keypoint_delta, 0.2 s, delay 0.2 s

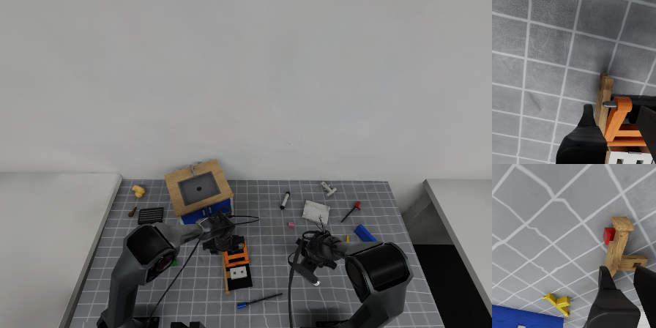R 243 914 317, 19 97 18, -77 3 64, 29. L -74 927 347, 1 100 1, 99 -1 16, 46. Camera 965, 0 78 63, 100 0 0

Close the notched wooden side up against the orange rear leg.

R503516500499501499492499505 L498516498505500500496500497
